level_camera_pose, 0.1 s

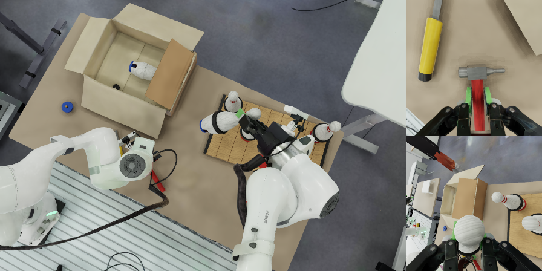R 107 903 211, -47 52 72, 66 74 -11, 26. L -234 1234 102, -7 99 10, 84 1 54, 18. Camera 1262, -1 99 17, 100 1 0
R527726303453552572566574489026 L442808275493599510584501554018

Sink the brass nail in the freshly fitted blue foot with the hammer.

R540726293460556572577563494000 L442811276493599511584500554000
